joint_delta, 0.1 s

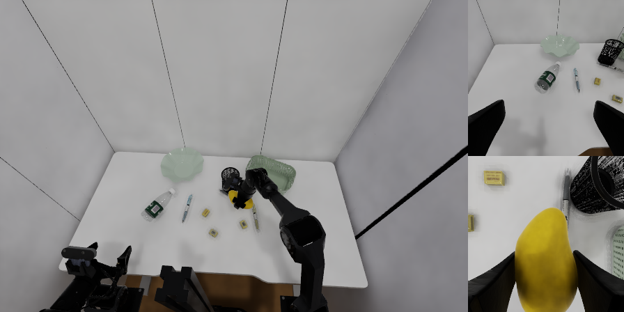R joints 26 115 -88 10 56 -43, 381 -85 103, 11 23 -97, 90 -44 0, 60. L joints -2 -1 -30 -1 62 -1, 109 298 252, 87 -4 -48, -4 -100 1, 100. Camera -83 -67 965, 63 2 -78, 5 -100 2

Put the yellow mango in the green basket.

R493500488493505523493
